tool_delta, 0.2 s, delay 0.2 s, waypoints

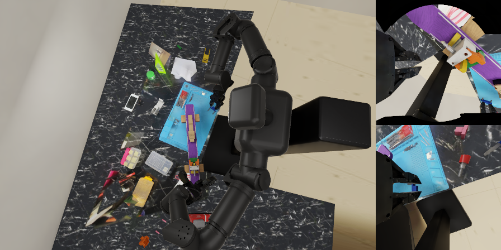R 186 1223 365, -4 99 -11, 77 -4 -64, 26. L 153 1136 -112, 69 68 24, 41 -65 65, 19. Camera 1259, 0 98 19, 100 0 0

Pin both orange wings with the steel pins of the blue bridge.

R466505470491503514493 L512484442518504512500
